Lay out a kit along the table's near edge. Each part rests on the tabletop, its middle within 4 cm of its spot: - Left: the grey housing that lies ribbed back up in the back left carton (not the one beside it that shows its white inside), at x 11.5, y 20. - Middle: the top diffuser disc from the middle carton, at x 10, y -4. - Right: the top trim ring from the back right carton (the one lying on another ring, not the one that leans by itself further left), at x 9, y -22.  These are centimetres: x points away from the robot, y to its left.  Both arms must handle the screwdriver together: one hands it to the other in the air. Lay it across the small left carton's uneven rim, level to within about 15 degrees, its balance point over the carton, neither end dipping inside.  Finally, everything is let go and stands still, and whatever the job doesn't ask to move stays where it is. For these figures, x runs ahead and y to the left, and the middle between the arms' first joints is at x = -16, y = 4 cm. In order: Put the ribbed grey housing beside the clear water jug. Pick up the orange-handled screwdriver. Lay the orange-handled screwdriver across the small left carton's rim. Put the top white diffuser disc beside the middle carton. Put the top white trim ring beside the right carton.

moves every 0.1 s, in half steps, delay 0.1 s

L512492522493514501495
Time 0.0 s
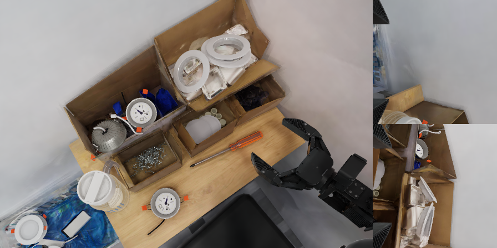C573 R548649293431524568570499571108e643600189 L419654230467557575592502539108e496644138

L522484545487530503495
L527476558484536505500
L527478556484536505500
L529476557484536505500
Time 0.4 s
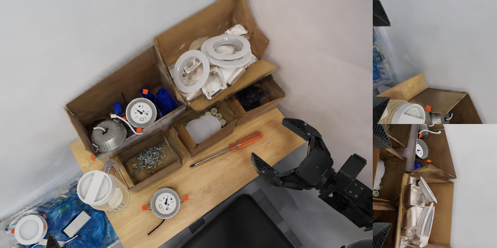C573 R548649293431524568570499571108e643600189 L424651239483564575598507517104e478639138

L524478555484534505500
L526478556484536505500
L524478555484536505500
L524478555484536505500
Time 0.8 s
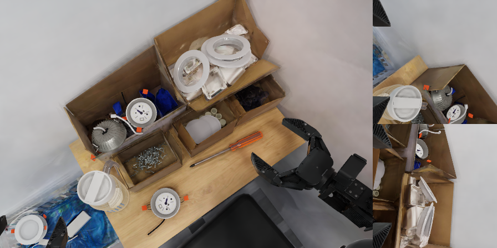C573 R548649293431524568570499571108e643600189 L430647250500573569599510490104e456630144

L524476555484534505500
L523478556483534507500
L523480556483534507500
L526484556480534508500
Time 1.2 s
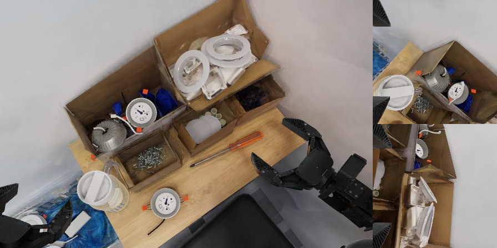C573 R548649293431524568570499571108e643600189 L436643261513581558593510465104e439617155

L526488556480532508500
L525494557479532510500
L525500557478530512500
L529506557476530512500
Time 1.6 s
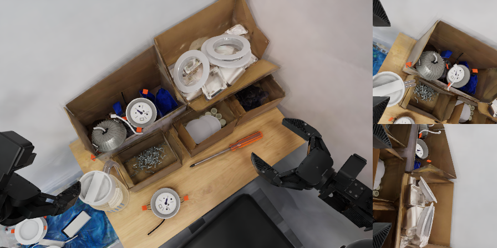C573 R548649293431524568570499571108e643600189 L442643272520589541582507444104e431604172

L532510556476528512500
L530516556475526514500
L530520556474526516500
L530526556472524515500
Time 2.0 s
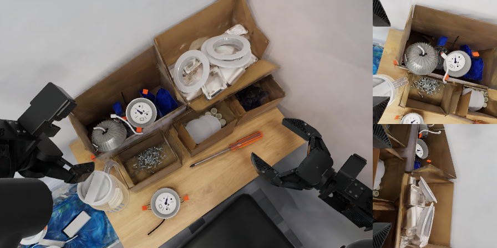C573 R548649293431524568570499571108e643600189 L449646283518596520569502428104e431594192

L526528551475522514500
L515520532484514510500
L504524518493506505500
L500532513e510496516
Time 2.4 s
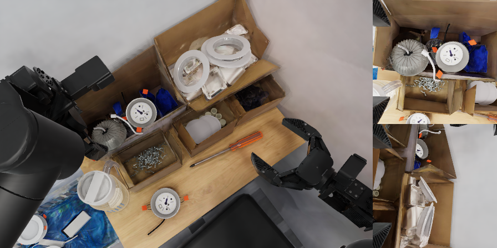C573 R548649293431524568570499571108e643600189 L453651290513599507561498421104e436589207

L504536509496502503500e509498513
L501526507
L503522508
L502520505
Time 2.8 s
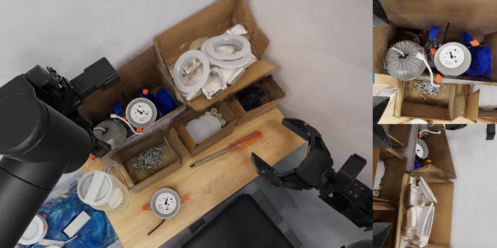C573 R548649293431524568570499571108e643600189 L453656292512599505560497420104e437590209

L503516504498502499500
L503514504
L501514503
L503516504499502502500
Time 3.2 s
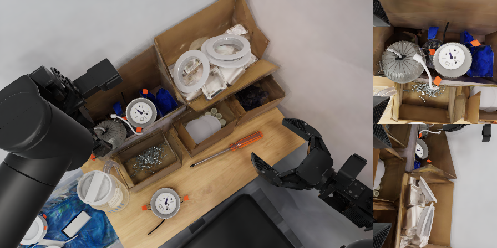C573 R548649293431524568570499571108e643600189 L453659293512599505560496420104e438591210

L503514504
L504508502
L500504500
hold
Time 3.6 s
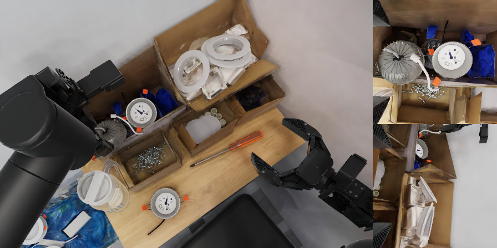C573 R548649293431524568570499571108e643600189 L454660293512599504559497420104e439592211

hold
L504524502
L505542503501502498500
L509546500
L506528501499502497500
L506520501
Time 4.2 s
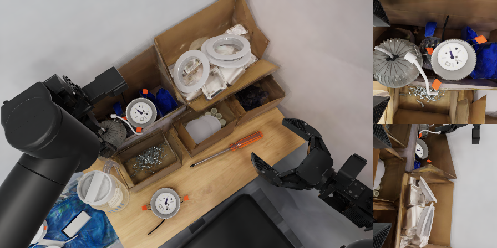C573 R548649293431524568570499571108e643600189 L455668294512599504558496419104e440596211

L504520502
L504522500
L504518500
L504514502
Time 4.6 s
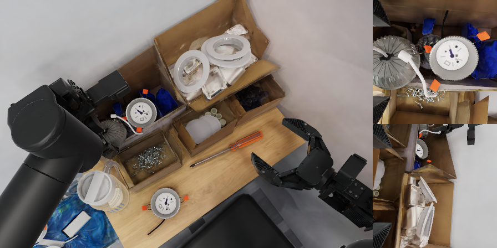C573 R548649293431524568570499571108e643600189 L455671294513599504558496419104e441597211

L504512502
L504512502
L502514501
L502510501
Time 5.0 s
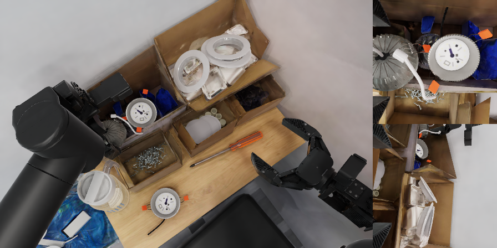C573 R548649293431524568570499571108e643600189 L455674294513599504558496419104e441599211

L502504501
hold
hold
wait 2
L500502500500500500466
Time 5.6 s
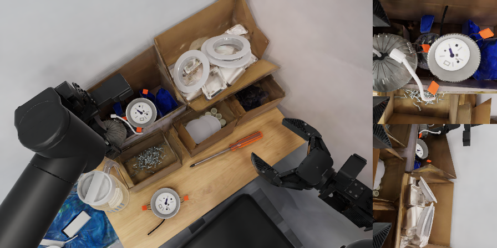C573 R548649293431524568570499571108e643600189 L455674294513599504558496419104e441599211

L500502500500500500466
L501500498500500500471
L501500498501500498481
L501500498500500500481
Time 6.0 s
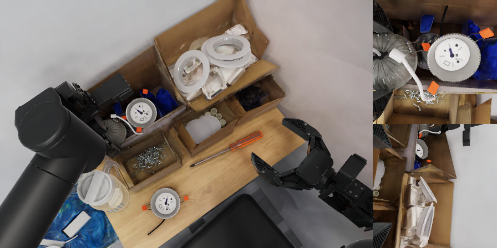C573 R548649293431524568570499571108e643600189 L456674295513599505558496418090e441599211

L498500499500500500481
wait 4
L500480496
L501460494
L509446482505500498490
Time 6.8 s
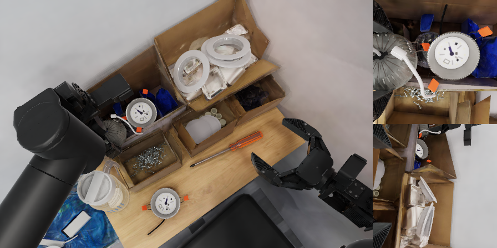C573 R548649293431524568570499571108e643600189 L456671294513599504558496418090e440598209

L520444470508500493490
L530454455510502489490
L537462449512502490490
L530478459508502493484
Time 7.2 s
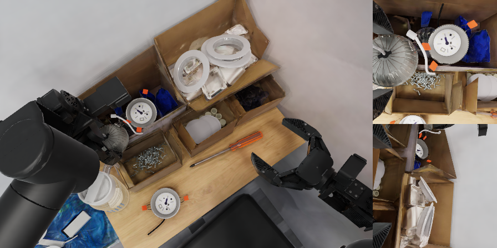C573 R548649293431524568570499571108e643600189 L461662286519598511557498418076e435597201

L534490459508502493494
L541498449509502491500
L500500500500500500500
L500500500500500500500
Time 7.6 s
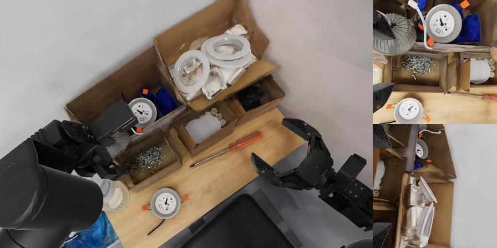C573 R548649293431524568570499571108e643600189 L466661279522597514556499417071e433600194

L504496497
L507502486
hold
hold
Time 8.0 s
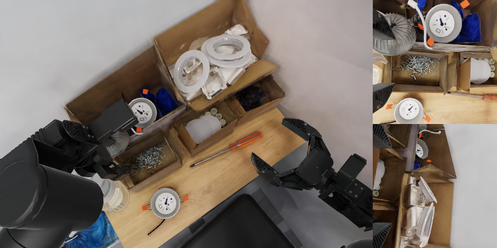C573 R548649293431524568570499571108e643600189 L466660279522596515556500417071e433599195

hold
L494478508493498501533
L485458517485498504533
L474470534484498505526
L467496535486496506511
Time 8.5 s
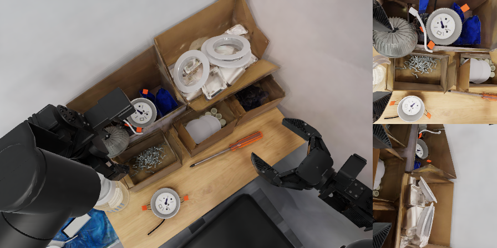C573 R548649293431524568570499571108e643600189 L464655282521597507557494418101e434594200

L470508528487496504500
L483504516492500503500
L487504513495500502500
L487508513493498501500
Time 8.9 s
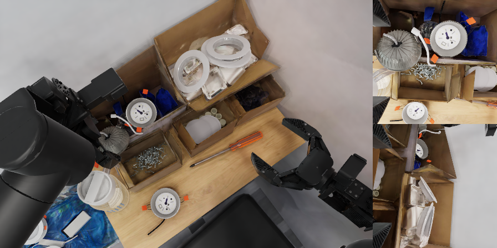C573 R548649293431524568570499571108e643600189 L460657286520598501558489419104e436591207

L488508514495498502500
L489506512495500502500
L491504509e507482517
L491504509496500503500e507480517
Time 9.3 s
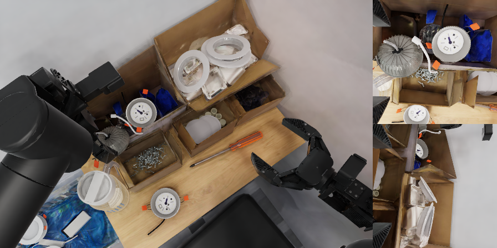C573 R548649293431524568570499571108e643600189 L458658288520598497559486420104e438589211

L488502510496500504500
L493504510495500502500
L495504506
L496502503
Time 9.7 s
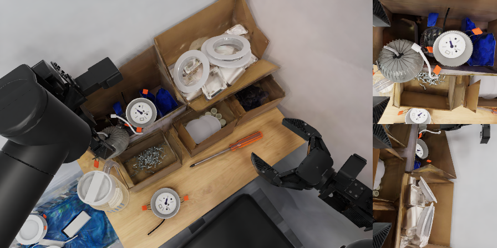C573 R548649293431524568570499571108e643600189 L456659290518598495559485421104e439587213

hold
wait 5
L504522500496498496500
L507542499490496493500
L509538496492496494500
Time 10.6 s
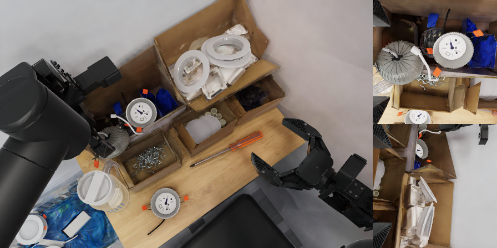C573 R548649293431524568570499571108e643600189 L456662290520598492560481422104e440589214

L507532495
L506530496496498498500
L508530497
L505520498
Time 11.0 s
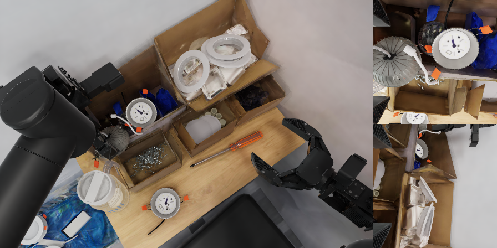C573 R548649293431524568570499571108e643600189 L458668290522597490560478423104e442592216

L504518497
L504516497
L505516498
L505514498
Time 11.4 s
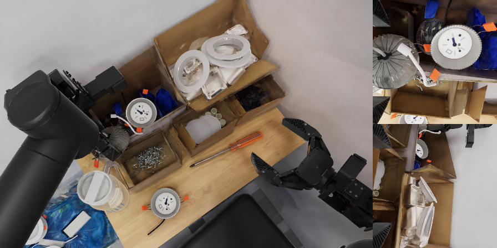C573 R548649293431524568570499571108e643600189 L458671289522597489560478423104e443593216

L504514497
L504514497
L503512499
L502506501
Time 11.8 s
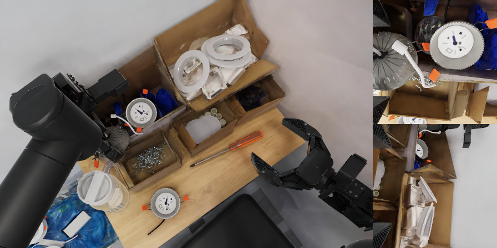C573 R548649293431524568570499571108e643600189 L459674289522597489560478423104e443595216

hold
hold
hold
L500502500501500498466
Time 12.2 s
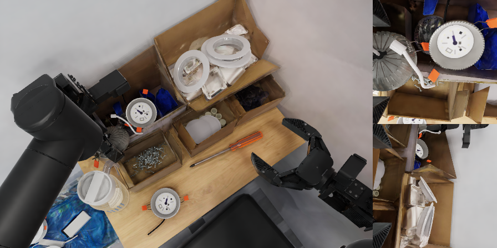C573 R548649293431524568570499571108e643600189 L459674289522597489560478423104e444595216

L500502500501500498466
L499500497500500500471
L499500497500498500480
L498500499500498500479
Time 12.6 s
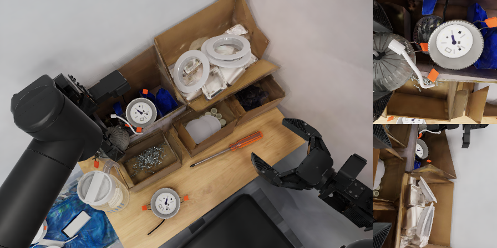C573 R548649293431524568570499571108e643600189 L459674289522597490560478423091e444595216

L498500499498500499479
hold
hold
hold
